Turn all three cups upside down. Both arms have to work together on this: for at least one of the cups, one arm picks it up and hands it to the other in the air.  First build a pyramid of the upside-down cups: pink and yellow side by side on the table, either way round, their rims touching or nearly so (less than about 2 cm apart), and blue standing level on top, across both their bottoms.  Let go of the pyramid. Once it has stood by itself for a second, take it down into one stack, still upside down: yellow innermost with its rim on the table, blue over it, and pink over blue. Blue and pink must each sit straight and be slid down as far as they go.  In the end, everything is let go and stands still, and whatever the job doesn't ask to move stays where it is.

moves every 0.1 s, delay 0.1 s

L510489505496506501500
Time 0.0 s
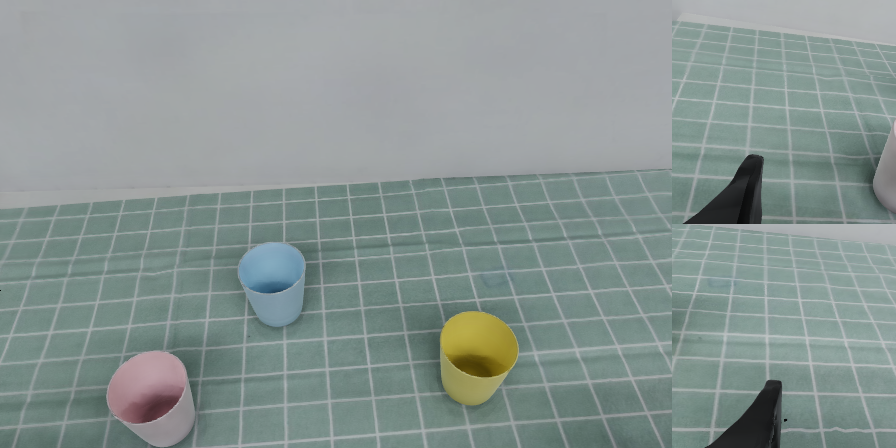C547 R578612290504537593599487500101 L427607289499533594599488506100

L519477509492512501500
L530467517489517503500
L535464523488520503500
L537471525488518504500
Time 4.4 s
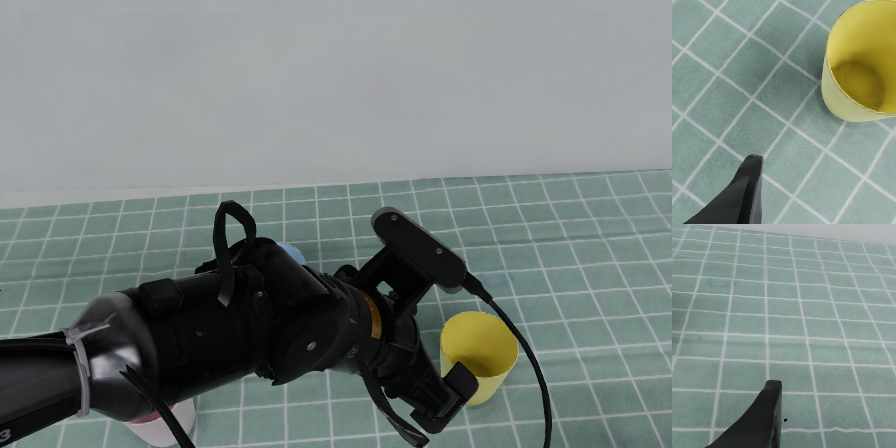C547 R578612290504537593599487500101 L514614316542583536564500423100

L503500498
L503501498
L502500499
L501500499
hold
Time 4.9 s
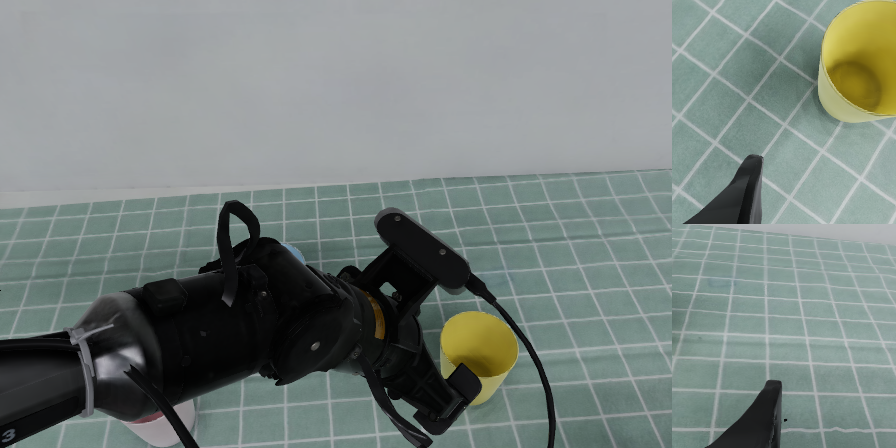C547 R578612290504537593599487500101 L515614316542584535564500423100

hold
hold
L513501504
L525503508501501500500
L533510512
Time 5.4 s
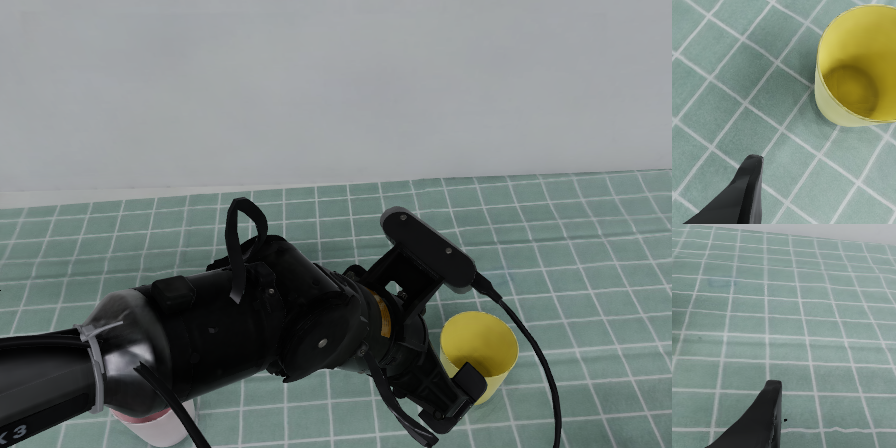C547 R578612290504537593599487500101 L517614316543584535563500423100

L533516515501501501500
L525516513
L519520513
L516524513500501500500
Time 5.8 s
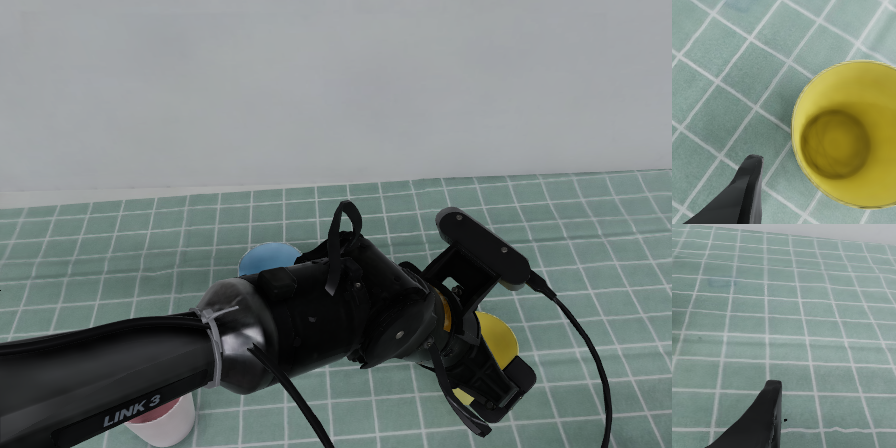C547 R578612290504537593599487500101 L527620320542584534562500422100

L514523513
L512518512
L508509510502500498494
L506503508502499498494
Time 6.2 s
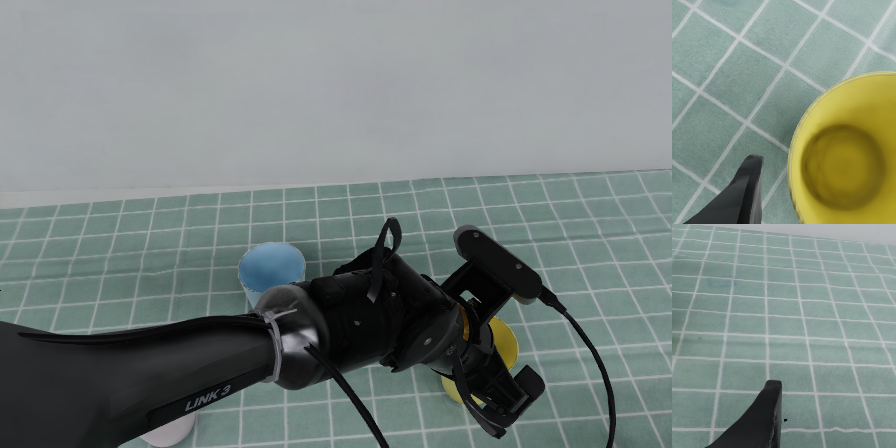C547 R578612290504537593599487500101 L531628322541585532561500421100

L504499506502499498489
L502497506502499498489
L501497505502499498489
L501497505502499498489
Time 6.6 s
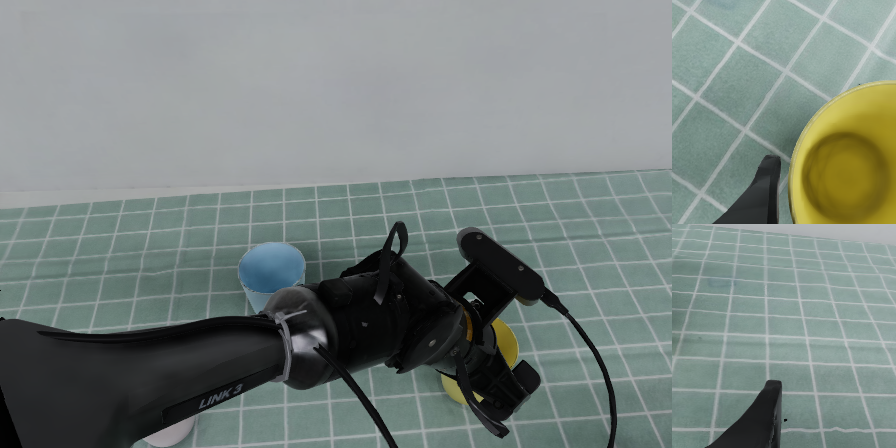C547 R578612290504537593599487500101 L532629323542585532561501421085

L501497505501499498489
L500498504501499499489
L500499502501500499489
L500499502501500500489
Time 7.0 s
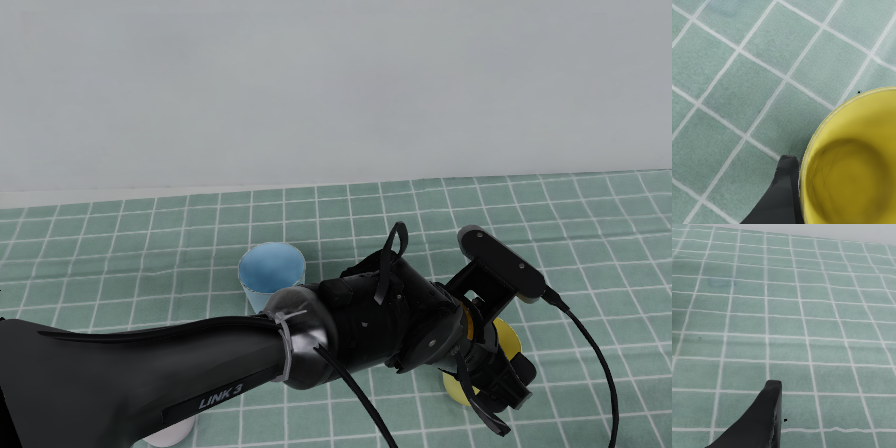C547 R578612290504537593599487500101 L533629324542584533561501421074

L500499501500500500494
L499500500500500500494
R495497500498500507494 L499485500499499499494
R490493501495500515494 L498471500498498499504
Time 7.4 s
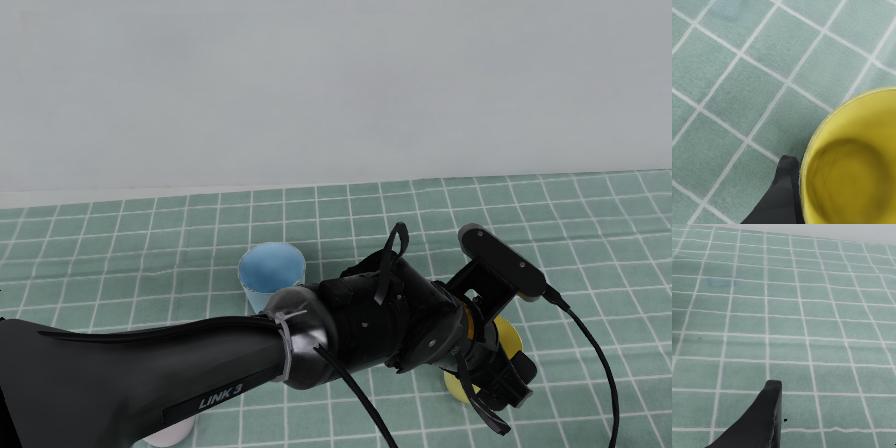C547 R578612290504537593599487500101 L533628324543584534561501421074

R486490501493501520489 L495458500494494495500
R483487502493501522491 L492449499490490491500
R488490502495501516495 L493461498491491492500
R487490502495501516500 L490465497489490491500
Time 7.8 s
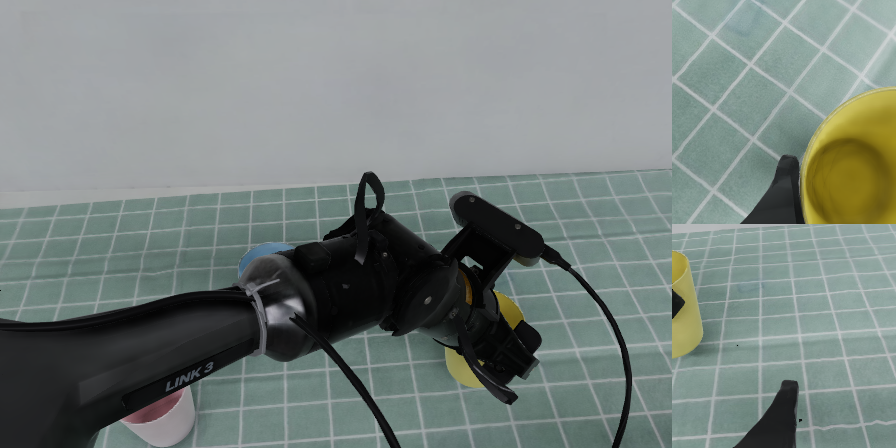C547 R574610290496544590600507501087 L532618325545583532566494425074

R486489503494501517500 L486466497487489490500
R483487504492501520500 L482463497485487487500
R481486505491502522500 L480462498485486486500
R480485506491502522500 L479466497485486486500
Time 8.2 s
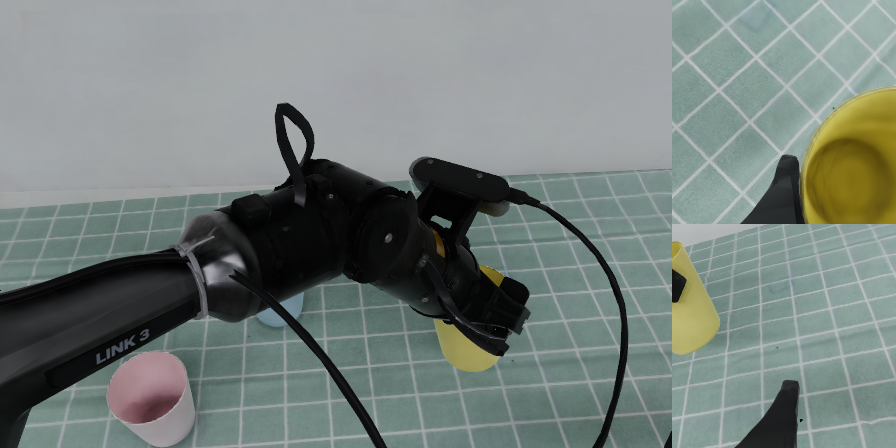C547 R569607291488550586597526499087 L527608326550582528574477437074

R480485507491502522500 L477473495484486487500
R479484508490502522500 L477478494484486487500
R478484508490503522500 L478480494483486487500
R477484509489503522500 L479482494484486486500
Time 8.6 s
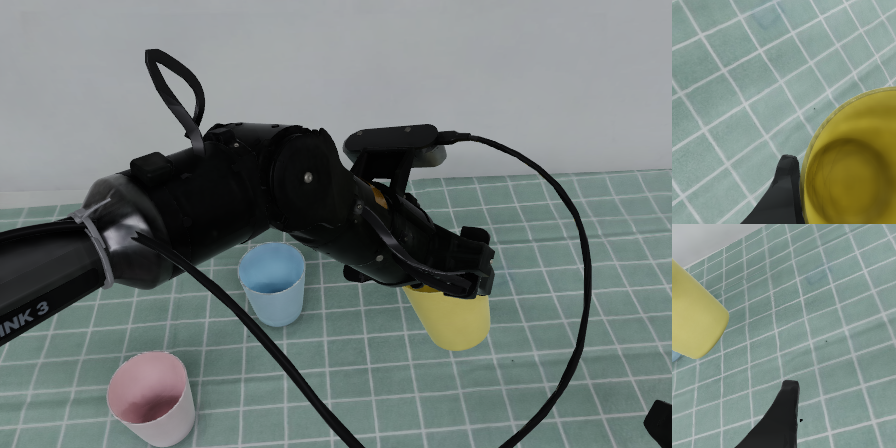C547 R563602293476554580588548494087 L520600326557578525579457455074

R478484509489503521500 L480483493484487486500
R480483512490504519500 L482485493484487486500
R480482513490504519500 L483485494484487486500
R480481514490503520500 L485485494484487486500
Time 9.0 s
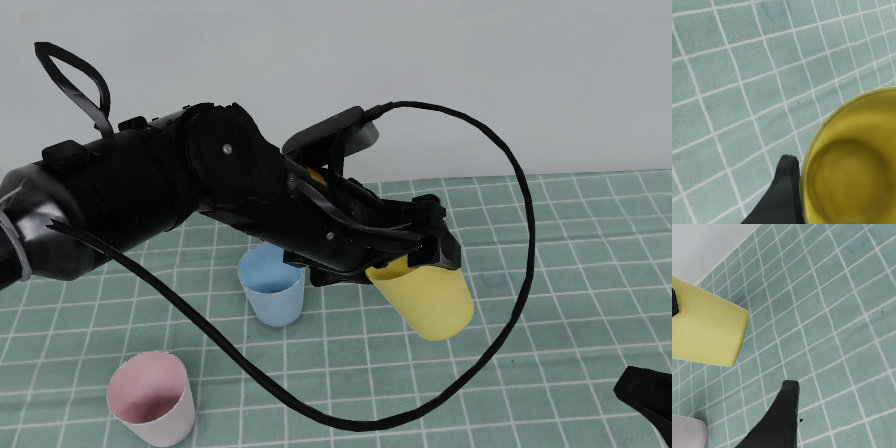C547 R555598295464558573574566484087 L513596327564573524577441477074

R478481514489502521500 L486486494484487486500
R476481514488502521500 L487486493484487486500
R475482514488501520500 L488487493484487486500
R476482515488501520500 L490487493484487485500
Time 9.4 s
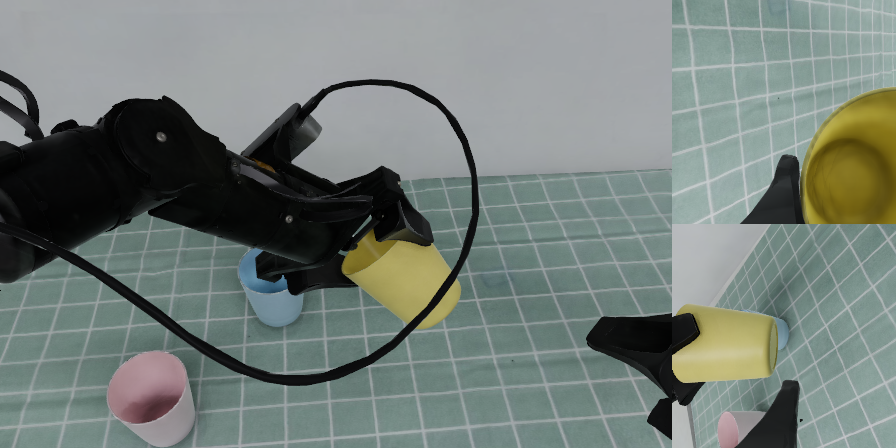C547 R548593299454558567557577472087 L508593327570568524570428500074

R475482514487501520500 L491488493484487485500
R474482515486501521500 L492488494484487485500
R474481515486501521500 L492488494485487486500
R474482516486500520500 L492487495485487485500
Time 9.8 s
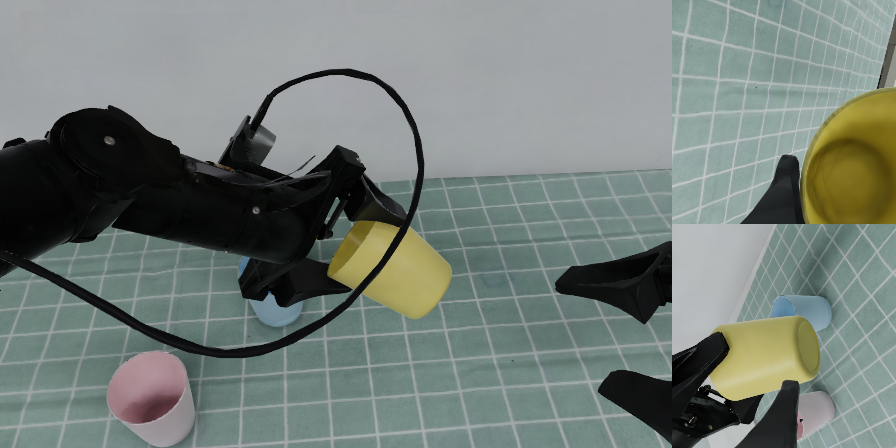C547 R542588303444557561541582461087 L505592326574562525558422521074

R474482516486500520500 L493488495485487485500
R474482517486500520500 L494488496486487485500
R474482517486500519500 L494488497486487486500
R481487511490500514500 L496489498491491490500
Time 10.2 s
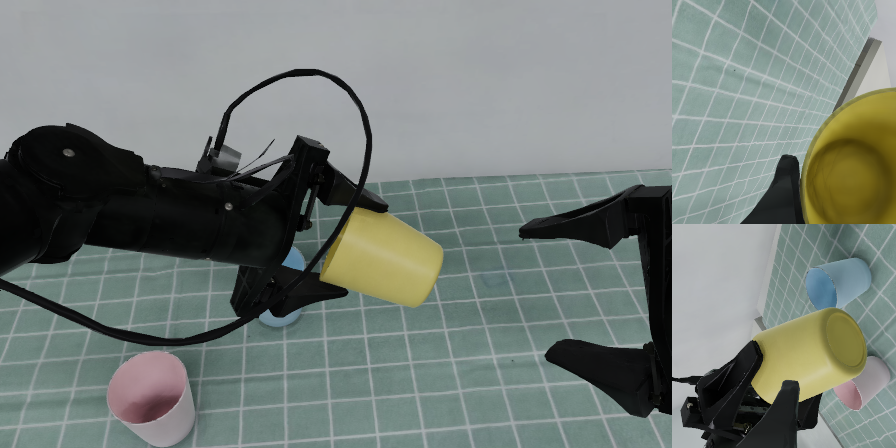C547 R533583310432552551521581446087 L501590326579555528540420545074

R483488510491500512500 L497490498491491490500
R485489510491500512500 L497491497491491490500
R485489510492500511500 L497491497491491490500
R487490508493499510500 L497491498492491490500
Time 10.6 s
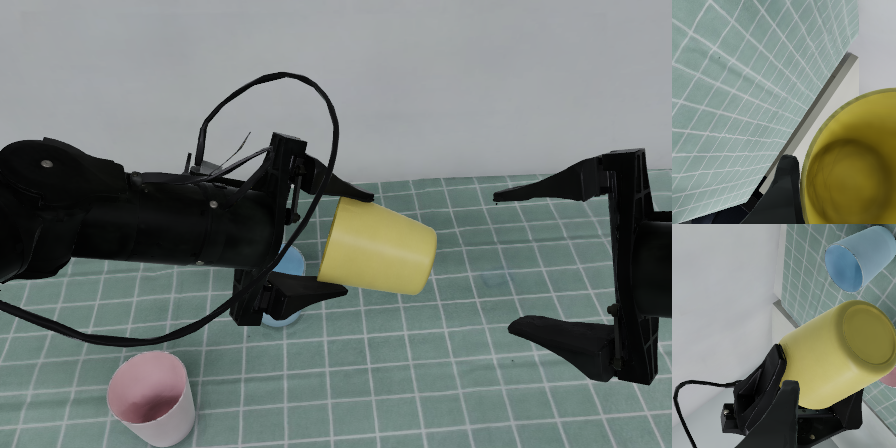C547 R528580314426548547510577437087 L500589326580551532527422557074

R489491507494499509500 L498491498492492490500
R490492506495499508500 L498491498493492491500
R491493505495499506500 L498491497494493492500
R492493505496499506500 L498492497494494492500
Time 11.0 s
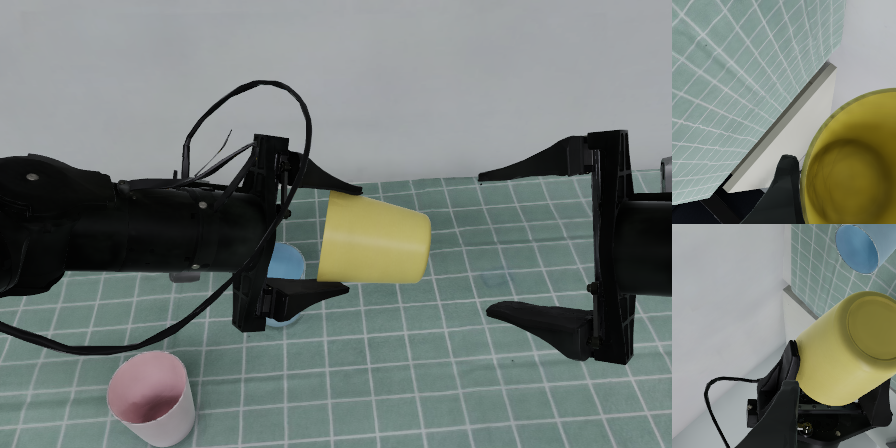C547 R525579316423545545504574432087 L499588326581547535514426566074

R491493505496499506500 L498492497494494492500
R491493505495499507500 L498492497494494492500
R493494504496499505500 L499492497496496494500
R495495502498499504500 L500492497498498496500
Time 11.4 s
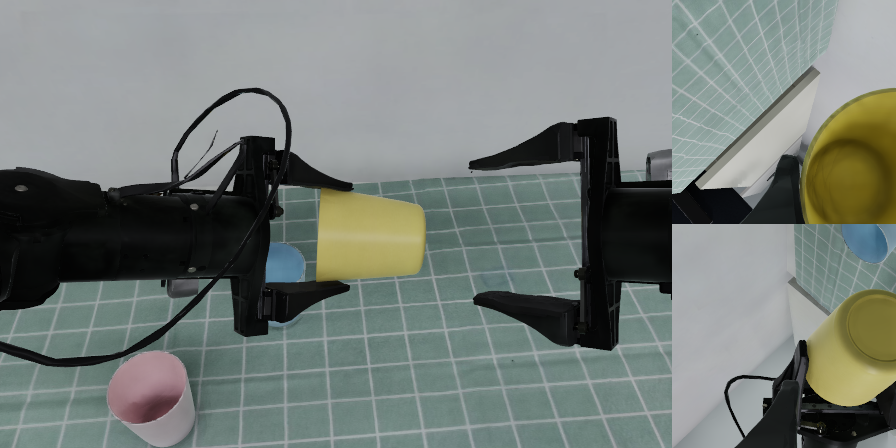C547 R523578318421543543501571429087 L498587326581545538505430571074

R497496500 L500493497
R497496500 L501494497
R497497500 L501494497
R498498500 L501494497
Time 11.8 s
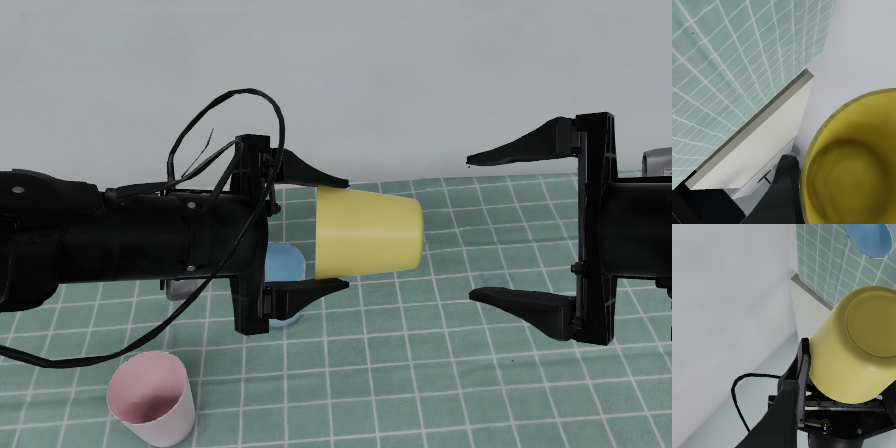C547 R523577318420543543499570429087 L498587326580544540503431572074

R498497500 L501495497
R499498500 L501497497
L501498498
L501499498
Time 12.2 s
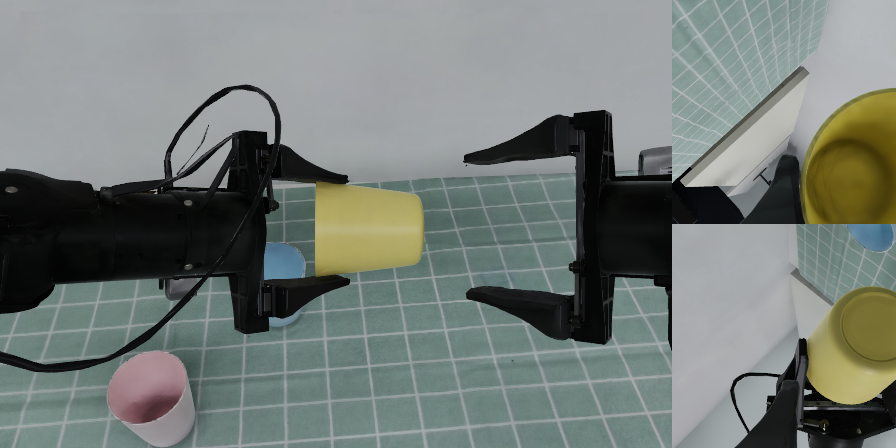C547 R522576318419542542499570428087 L498586326581543540501431572074

L501500498
hold
R490509507500500501500
R480517513500499503500
R483515512
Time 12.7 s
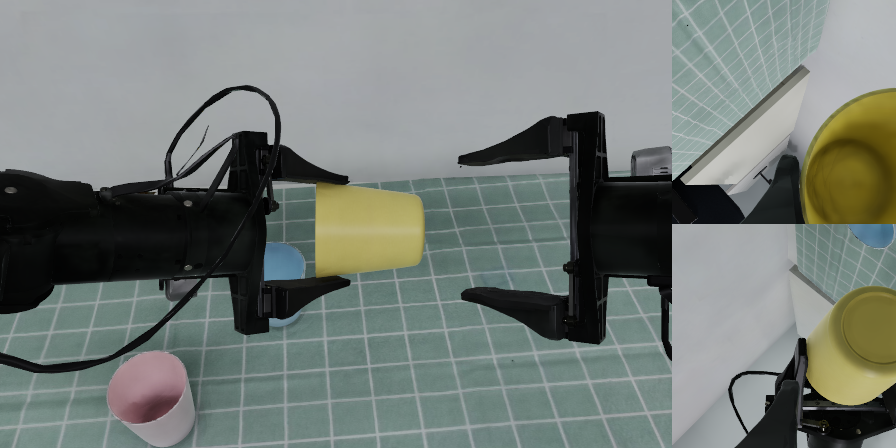C547 R520577319418541540500570428087 L498586326581543540501431572074

R481517515
R476519516500501502500
R479517512
R483512511
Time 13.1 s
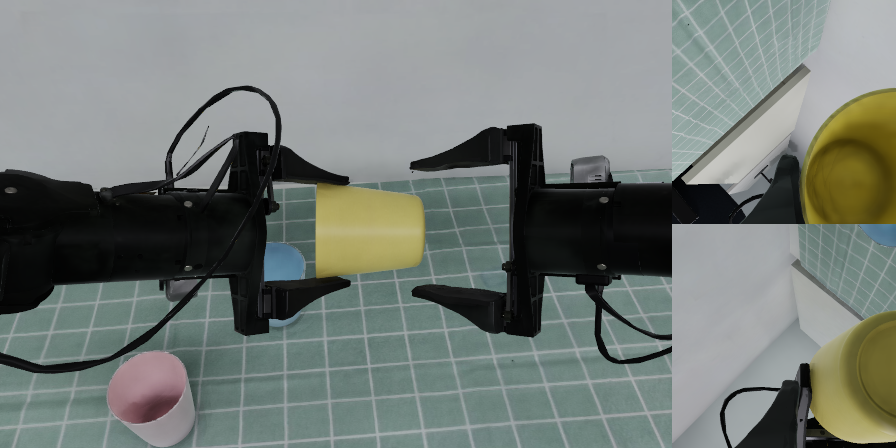C547 R512583323416538539498570428087 L498586326581543540501431572074

R485509510
R489507508500502499494
R493504506500502499494
R498502504500502499489
